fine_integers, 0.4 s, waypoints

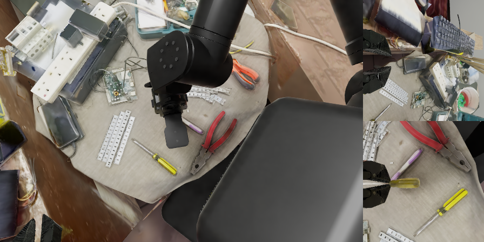R 298 -93 60, 0 0 -100, 69 72 1, 4. L 347 279 242, 67 -38 -64, -50 -87 0, 22. Camera 172 29 779, 12 -16 -98, -81 -59 0
29846,-9319,5981,11741,29128,87,376,34717,27936,24168,25737,-6901,12051,2202

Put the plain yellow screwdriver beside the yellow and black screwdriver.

27715,-2397,4658,2002,31352,-81,0,34712,27933,24156,25740,-6899,12046,2184
